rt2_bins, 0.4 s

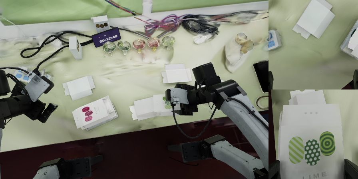R 208 -184 127, 11 52 -85, 99 -9 7, 75. L 263 306 223, 39 -16 -90, -66 -73 -16, 97. Camera 62 3 809, 31 -4 -95, -14 -99 0

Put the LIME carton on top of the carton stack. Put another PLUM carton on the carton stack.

0 120 164 136 128 130 140 65 131 139 133 130 125 138 0
